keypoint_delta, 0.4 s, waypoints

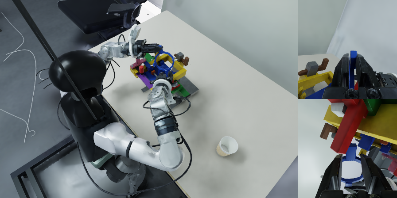R 71 557 464, 23 32 92, -90 42 8, 27. L 40 480 520, 96 -23 -17, -25 -39 -89, 9. Camera 824, 0 85 52, 100 0 0

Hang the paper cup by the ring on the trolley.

R494492475504501499496504499 L499499501502502509498495492
